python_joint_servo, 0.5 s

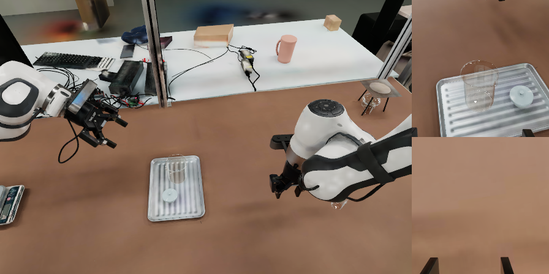R joints 44 -1 -16 -153 -1 153 35, 366 -330 96, 0 0 -100, -10 -100 0, 58. L joints 31 70 -71 -87 12 121 87, 613 151 199, -28 -74 -61, -93 36 0, 88. Camera 0 0 810, 67 -13 -73, -20 -98 0
right.servo_j([0.763, -0.024, -0.271, -2.677, -0.014, 2.665, 0.616])
right.gripper.move(0.058)
left.servo_j([0.535, 1.219, -1.238, -1.513, 0.210, 2.115, 1.520])
left.gripper.move(0.088)

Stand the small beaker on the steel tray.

right.servo_j([0.653, -0.175, -0.337, -2.837, -0.128, 2.683, 0.543])
